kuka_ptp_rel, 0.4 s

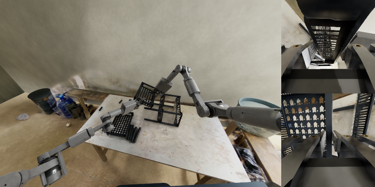R joints -37 92 110 -62 22 93 28, 725 -140 227, 29 37 -89, -26 -86 -44, 15. L joints 50 98 -52 -73 -2 17 -102, 645 -30 239, 64 -74 -20, -9 -33 94, 43. Torso joints 26. Base. Camera 55 -1 748, 81 -2 -59, -3 -100 -2

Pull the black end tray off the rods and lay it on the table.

R: PTP_REL {A1 0.00, A2 0.00, A3 0.03, A4 0.11, A5 0.02, A6 0.02, A7 -1.12}
R: GRIP(0.0)
L: PTP_REL {A1 0.20, A2 0.27, A3 -0.40, A4 -0.14, A5 0.50, A6 0.24, A7 0.29}
L: GRIP(78.5)
